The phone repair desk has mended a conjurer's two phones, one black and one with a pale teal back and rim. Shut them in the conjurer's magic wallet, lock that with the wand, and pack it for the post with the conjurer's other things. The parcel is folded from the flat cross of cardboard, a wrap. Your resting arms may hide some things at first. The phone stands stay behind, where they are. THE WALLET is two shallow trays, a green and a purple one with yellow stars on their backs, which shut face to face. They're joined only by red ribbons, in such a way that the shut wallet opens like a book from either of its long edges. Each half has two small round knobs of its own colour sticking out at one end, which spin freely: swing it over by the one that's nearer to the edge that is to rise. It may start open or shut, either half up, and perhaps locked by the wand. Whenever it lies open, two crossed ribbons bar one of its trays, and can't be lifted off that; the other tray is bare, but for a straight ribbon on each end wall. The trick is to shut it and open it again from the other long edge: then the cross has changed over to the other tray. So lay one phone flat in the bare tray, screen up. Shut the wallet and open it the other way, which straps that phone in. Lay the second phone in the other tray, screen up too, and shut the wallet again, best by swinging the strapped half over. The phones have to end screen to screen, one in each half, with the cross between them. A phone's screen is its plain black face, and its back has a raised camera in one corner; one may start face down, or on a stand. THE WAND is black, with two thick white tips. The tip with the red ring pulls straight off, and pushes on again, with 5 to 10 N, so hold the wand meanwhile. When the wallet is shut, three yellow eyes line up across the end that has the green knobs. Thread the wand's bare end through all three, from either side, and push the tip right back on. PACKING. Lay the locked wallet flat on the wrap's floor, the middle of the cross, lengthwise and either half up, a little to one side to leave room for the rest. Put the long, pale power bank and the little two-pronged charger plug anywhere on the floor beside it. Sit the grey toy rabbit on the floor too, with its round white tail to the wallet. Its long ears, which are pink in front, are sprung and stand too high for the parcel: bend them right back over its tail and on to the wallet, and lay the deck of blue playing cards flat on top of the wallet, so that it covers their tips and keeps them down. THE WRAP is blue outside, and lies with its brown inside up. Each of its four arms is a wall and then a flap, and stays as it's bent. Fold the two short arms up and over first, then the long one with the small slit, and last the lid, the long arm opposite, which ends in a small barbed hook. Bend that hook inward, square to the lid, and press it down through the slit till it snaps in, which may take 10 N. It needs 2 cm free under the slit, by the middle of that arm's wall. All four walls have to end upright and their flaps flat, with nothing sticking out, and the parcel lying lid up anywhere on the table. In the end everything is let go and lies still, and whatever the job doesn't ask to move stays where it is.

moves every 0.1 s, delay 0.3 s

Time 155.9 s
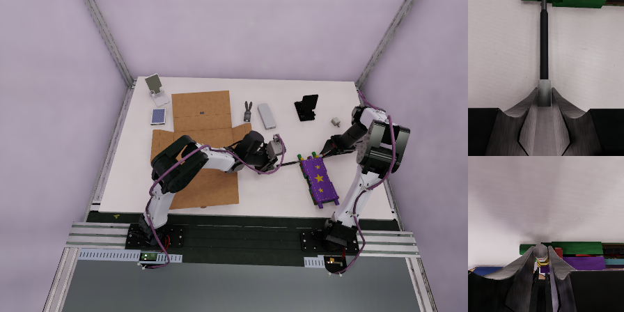C561 R597731379468594491528500404015 L545729367583553518522498402015

R497498496 L517487505503502496490
R496498496 L516487504503502496490
R496498495498499503490 L515487504503502496490
R495498495498499503490 L515486504503502496490
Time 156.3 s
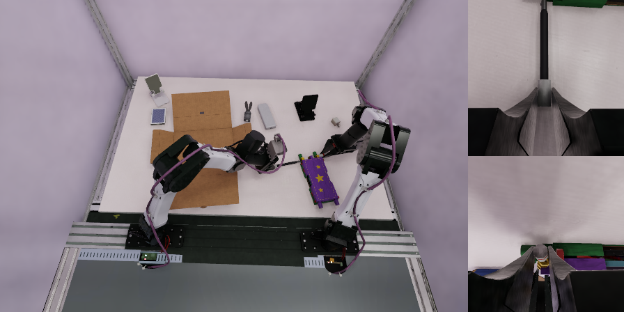C561 R598731379470595492528501404015 L546730368583553518522498402015

R495498495498499503490 L515487504503502496490
R495498495498500503490 L515487504503502496490
R495498495498499503490 L515487504503502496490
R495498495498499503490 L515487504503502496490
R495498495498499503490 L515486504503502496490
R495498495498499503490 L515487504503502496490
R495498495498499503490 L515487504503502496490
R495498495498499503490 L515487504503502496490
R496498496498500503490 L515487504503502496490
R496498496498500503490 L515487504503502496490
R496498496498500503490 L515487504503502496490
R496498496498500503490 L515486504503502495490
R496498496498500503490 L515487504503502496490
R496498496498500503490 L515487504503502496490
R496498496498500503490 L515486504503502496490
R496498496498500502490 L515487504503502496490
R495499496 L515487504503502496490
R496499496 L515487504503502496490
R496499496 L515487504503502496490
R496499497 L512488505502501496490
